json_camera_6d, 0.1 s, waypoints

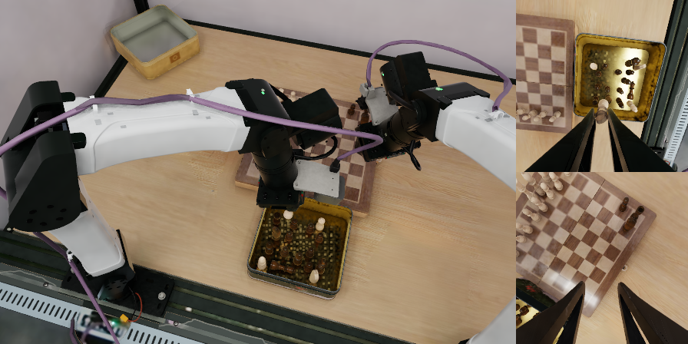R 222 -49 757, -13 16 98, 96 -24 17, 41. L 55 54 668, 23 54 81, -15 84 -52, 14. Camera 725, 0 -52 -85
{"right": {"position": [0.222, -0.049, 0.757], "rotation": [-0.262, -0.957, 0.127, 0.957, -0.240, 0.166], "gripper": 0.041}, "left": {"position": [0.055, 0.054, 0.668], "rotation": [0.961, -0.001, -0.275, -0.148, 0.843, -0.518], "gripper": 0.014}}

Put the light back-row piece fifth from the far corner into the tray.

{"right": {"position": [0.242, -0.114, 0.786], "rotation": [-0.102, -0.991, 0.088, 0.993, -0.096, 0.063], "gripper": 0.042}, "left": {"position": [0.071, 0.086, 0.658], "rotation": [0.930, 0.100, -0.354, -0.282, 0.811, -0.513], "gripper": 0.000}}
